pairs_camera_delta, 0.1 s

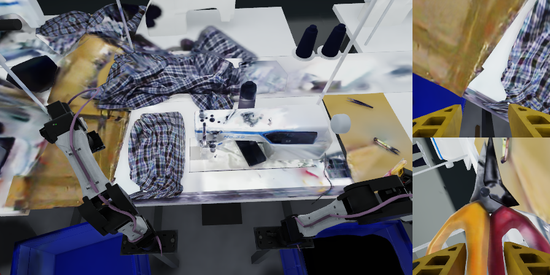R 702 131 889, 22 -65 73, -29 67 68, 31. L -396 45 837, -15 29 94, 85 -46 28, 40. Camera 976, -2 -55 -84

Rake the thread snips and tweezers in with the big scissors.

R: position x=-2 y=+2 z=+4 rotation rx=-0.1 ry=-1.1 rz=+0.6 grip=-31 | L: position x=+0 y=+0 z=+0 grip=-1
